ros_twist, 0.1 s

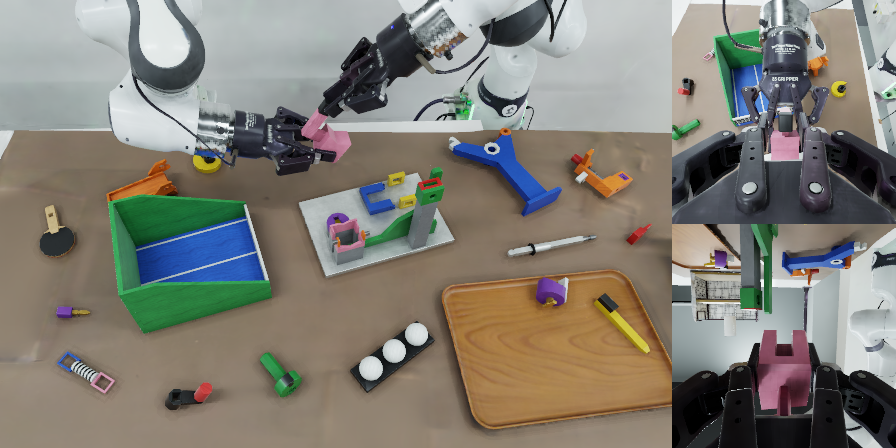R 401 -28 235, -6 96 -27, -100 -6 -1, 39. L 402 -21 337, 4 -71 -70, -100 -6 0, 32. Camera 1030 -45 896, -58 3 -82, 2 100 2

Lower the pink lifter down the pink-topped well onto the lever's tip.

right_twist: {linear: {x: 0.000, y: 0.000, z: 0.000}, angular: {x: 0.00, y: 0.00, z: 0.00}}
right_gripper: {position: 0.000}
left_twist: {linear: {x: 0.003, y: -0.028, z: -0.030}, angular: {x: 0.00, y: 0.00, z: 0.00}}
left_gripper: {position: 0.032}
